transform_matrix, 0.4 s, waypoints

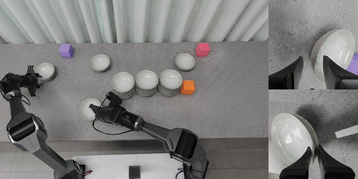R 255 165 61, 29 45 -85, -40 -75 -53, 11. L 465 512 49, 53 -1 -85, 85 -2 53, 33. Camera 0 5 850, 44 -2 -90, -3 -100 0
right matrix: 0.871 -0.397 0.288 0.255 -0.489 -0.748 0.449 0.165 0.037 -0.533 -0.846 0.061; gripper: 0.011
left matrix: 0.019 0.845 0.534 0.465 1.000 -0.017 -0.008 0.512 0.002 0.534 -0.846 0.049; gripper: 0.033

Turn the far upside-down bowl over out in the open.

right matrix: 0.868 -0.415 0.271 0.253 -0.495 -0.750 0.438 0.165 0.021 -0.515 -0.857 0.050; gripper: 0.000
left matrix: 0.036 0.845 0.533 0.468 0.999 -0.027 -0.025 0.507 -0.007 0.534 -0.846 0.045; gripper: 0.032
